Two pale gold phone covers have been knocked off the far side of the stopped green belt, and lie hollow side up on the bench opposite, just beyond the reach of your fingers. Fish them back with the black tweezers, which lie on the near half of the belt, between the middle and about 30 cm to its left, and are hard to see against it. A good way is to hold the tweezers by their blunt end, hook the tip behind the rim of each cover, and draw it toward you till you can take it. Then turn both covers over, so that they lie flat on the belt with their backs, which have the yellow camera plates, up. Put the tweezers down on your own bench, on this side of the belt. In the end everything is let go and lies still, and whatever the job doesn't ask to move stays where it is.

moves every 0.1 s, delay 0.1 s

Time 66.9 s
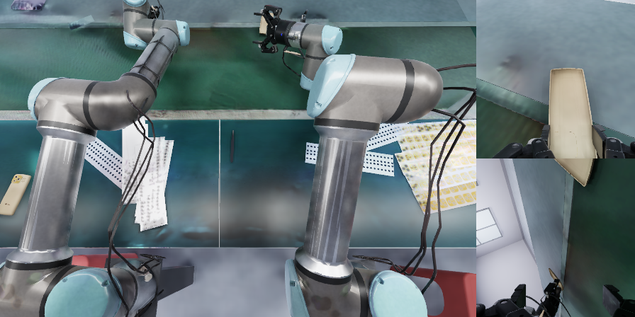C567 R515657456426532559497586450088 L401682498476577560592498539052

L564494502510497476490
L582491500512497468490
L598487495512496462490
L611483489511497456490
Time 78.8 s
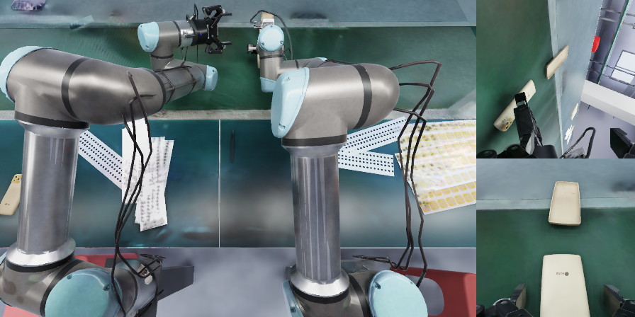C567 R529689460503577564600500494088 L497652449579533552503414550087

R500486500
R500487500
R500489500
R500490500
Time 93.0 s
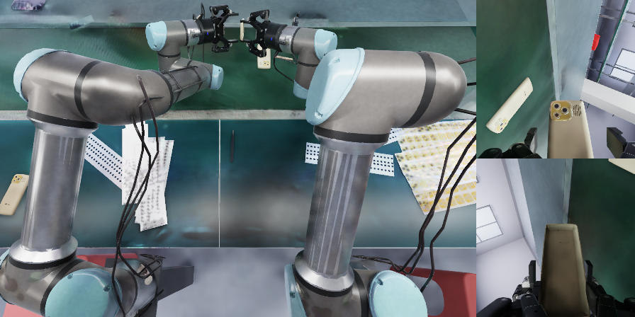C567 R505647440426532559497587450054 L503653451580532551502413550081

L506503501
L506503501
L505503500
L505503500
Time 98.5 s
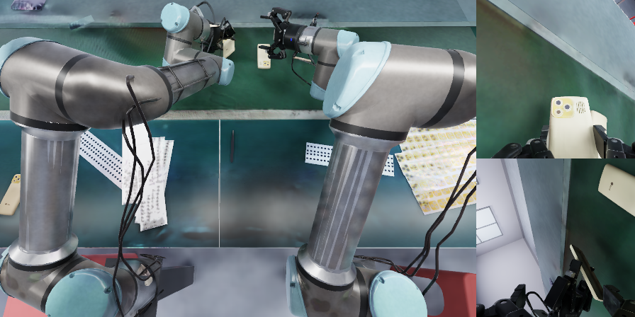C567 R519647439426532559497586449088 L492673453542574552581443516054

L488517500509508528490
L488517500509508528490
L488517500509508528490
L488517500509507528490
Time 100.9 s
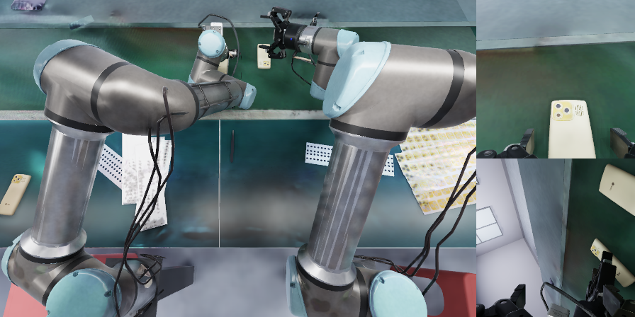C567 R519647439426532559497586450088 L484687453503577564600500495087

L500484497
L500485497
L500485496
L500486496
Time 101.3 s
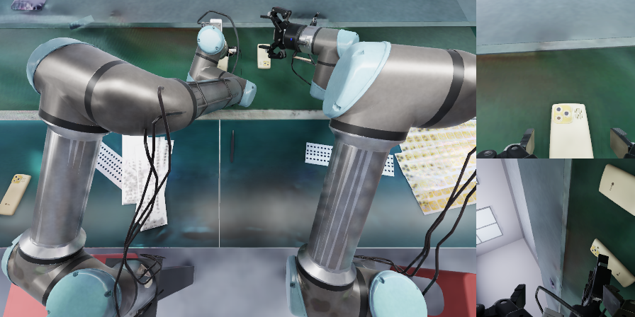C567 R519647439426532559497586450088 L484684452503577564600500495087

L500487496
L500488496
L500489496
L500490496
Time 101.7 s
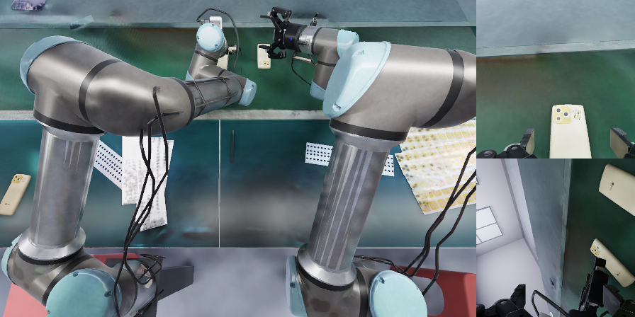C567 R519647439426532559497586450088 L484682451503577564600500495087

L500491497
L500492497
L500493498
L500493498
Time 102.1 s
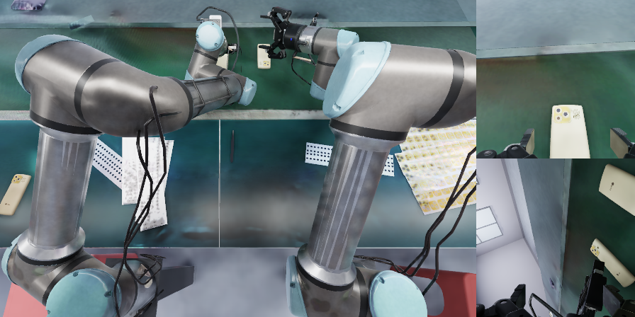C567 R519647439426532559497586450088 L484680451503577564600500495087

L500493498
L499493498
L499494498
L500494498
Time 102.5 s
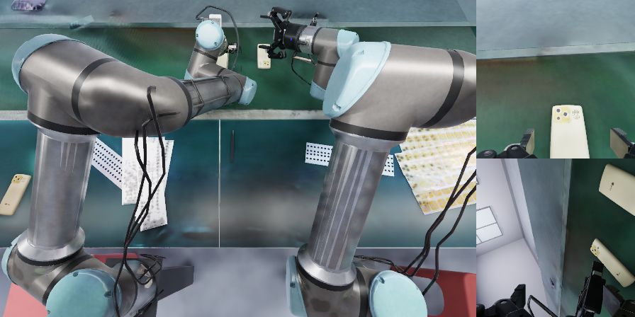C567 R519647439426532559497586450088 L484679450503577564600500495087

L500494498
L500494498
L500494498
L500494498
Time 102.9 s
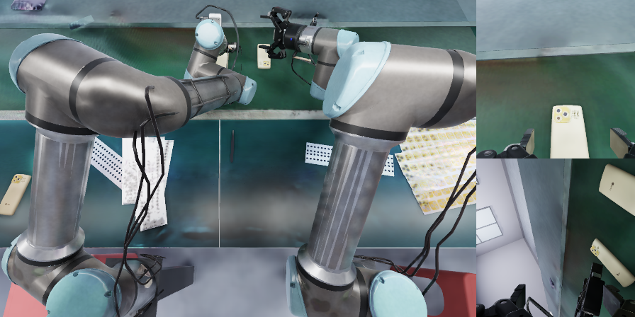C567 R519647439426532559497586450088 L484678450503577564600500495087

L500494498
L500494498
L500494498
L500495499
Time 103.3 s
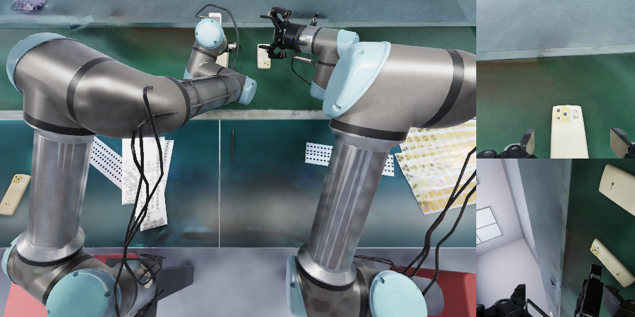C567 R519647439426532559497586450088 L484677449503577564600500495087

L500496499
L500497500
L500498500
L500498500
L500498500
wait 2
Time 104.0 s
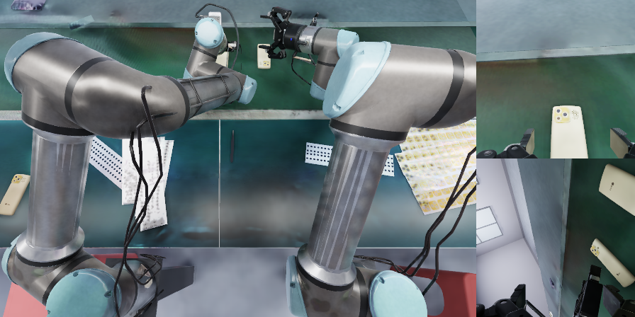C567 R519647439426532559497586450088 L484676449503577564600500495087

hold
hold
hold
hold
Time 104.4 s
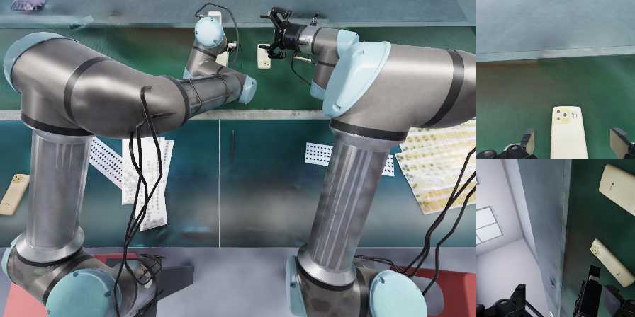C567 R519647439426532559497586450088 L484676449503577564600500495087

hold
hold
hold
hold
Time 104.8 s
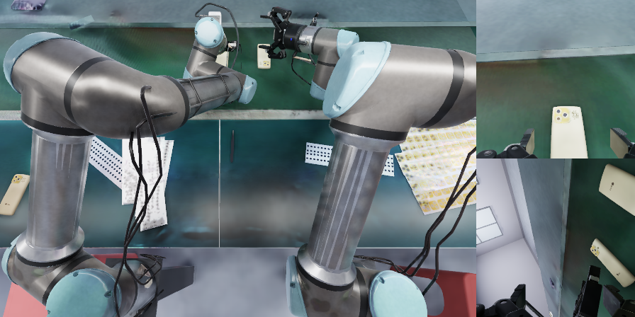C567 R519647439426532559497586450088 L484676449503577564600500495087

hold
hold
hold
hold
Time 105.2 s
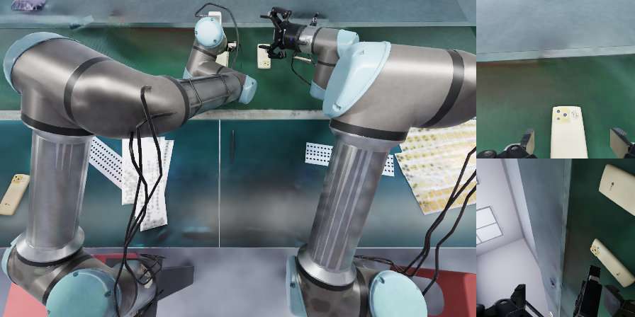C567 R519647439426532559497586450088 L484676449503577564600500495087

done
